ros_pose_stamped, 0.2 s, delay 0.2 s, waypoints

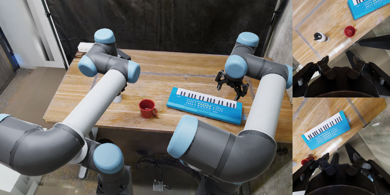R 323 -255 291, -2 1 -100, -67 -74 1, 85. L 339 271 286, 9 -5 -99, -64 -77 -2, 85. Camera -444 61 1060, 68 6 -73, 8 -100 0
right_pose: {position: {x: 0.3235, y: -0.2547, z: 0.2911}, orientation: {x: -0.933, y: 0.359, z: 0.012, w: 0.001}}
right_gripper: {position: 0.0850}
left_pose: {position: {x: 0.3390, y: 0.2712, z: 0.2863}, orientation: {x: 0.940, y: -0.338, z: 0.050, w: 0.009}}
left_gripper: {position: 0.0849}

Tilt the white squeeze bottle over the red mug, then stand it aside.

right_pose: {position: {x: 0.3234, y: -0.2547, z: 0.2911}, orientation: {x: -0.933, y: 0.359, z: 0.012, w: 0.001}}
left_pose: {position: {x: 0.3755, y: 0.3144, z: 0.2463}, orientation: {x: 0.923, y: -0.319, z: 0.204, w: 0.061}}
